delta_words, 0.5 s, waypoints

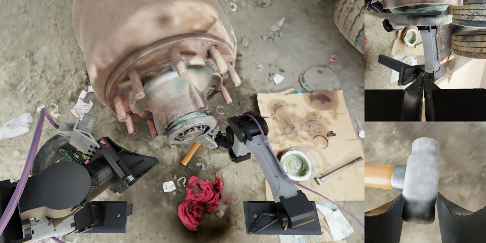R 57 1040 281, -79 45 43, 49 4 87, 41. L -98 413 65, 54 57 62, 58 -78 21, 0. Camera 1060, -7 94 34, 100 7 0

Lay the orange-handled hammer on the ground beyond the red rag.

R up 9 away 1 tipaway 0 open 36 L right 0 tipaway 0
